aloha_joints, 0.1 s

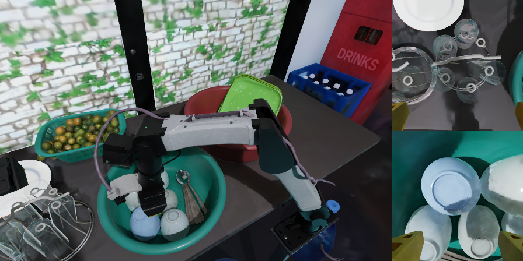R joints 57 127 116 -71 -5 -28, 244 87 117, 1 18 -98, 100 -8 0, 65. L joints 13 77 98 -84 6 11, 273 359 314, 46 1 -89, 3 -100 0, 94. Camera -87 117 651, 65 -36 -67, -48 -88 0
[0.234, 1.345, 1.703, -1.464, 0.101, 0.184, 1.00, 0.988, 2.208, 2.025, -1.236, -0.079, -0.490, 0.69]

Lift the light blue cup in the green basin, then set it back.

[0.234, 1.345, 1.703, -1.464, 0.101, 0.184, 1.00, 1.007, 2.265, 2.122, -1.260, -0.100, -0.531, 0.69]
